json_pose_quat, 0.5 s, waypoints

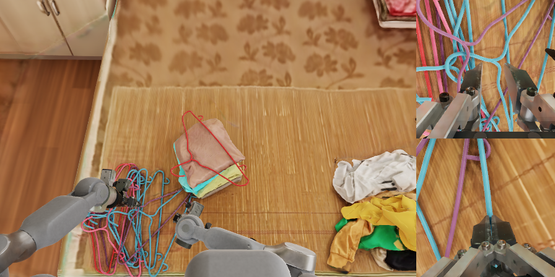R 391 142 20, 35 16 -92, -33 -90 -28, 5. L 411 315 137, 16 -30 -94, -14 -95 28, 24. Camera 16 48 1469, 46 0 -89, 2 -100 1
{"right": {"position": [0.391, 0.142, 0.020], "rotation": [0.113, -0.961, 0.191, -0.162], "gripper": 0.005}, "left": {"position": [0.411, 0.315, 0.137], "rotation": [0.150, 0.983, -0.057, 0.092], "gripper": 0.024}}

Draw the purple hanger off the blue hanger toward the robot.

{"right": {"gripper": 0.000}, "left": {"position": [0.370, 0.345, 0.101], "rotation": [0.141, 0.984, -0.079, 0.070]}}
